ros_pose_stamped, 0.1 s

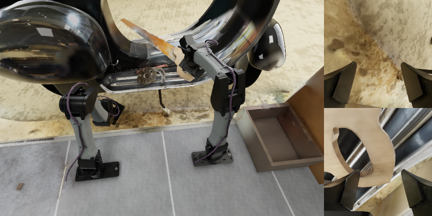R 438 -250 386, 47 -38 -79, -75 -64 -14, 83. L 383 209 138, 72 -1 -69, 56 -59 59, 87. Camera -199 -3 1023, 55 -7 -83, -12 -99 0
right_pose: {position: {x: 0.4378, y: -0.2496, z: 0.3860}, orientation: {x: 0.851, y: -0.416, z: 0.314, w: 0.072}}
right_gripper: {position: 0.0828}
left_pose: {position: {x: 0.3829, y: 0.2089, z: 0.1385}, orientation: {x: 0.820, y: 0.416, z: 0.348, w: 0.182}}
left_gripper: {position: 0.0870}

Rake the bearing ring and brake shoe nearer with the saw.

right_pose: {position: {x: 0.4435, y: -0.2569, z: 0.3756}, orientation: {x: 0.856, y: -0.413, z: 0.304, w: 0.072}}
right_gripper: {position: 0.0823}
left_pose: {position: {x: 0.3829, y: 0.2087, z: 0.1387}, orientation: {x: 0.820, y: 0.416, z: 0.348, w: 0.182}}
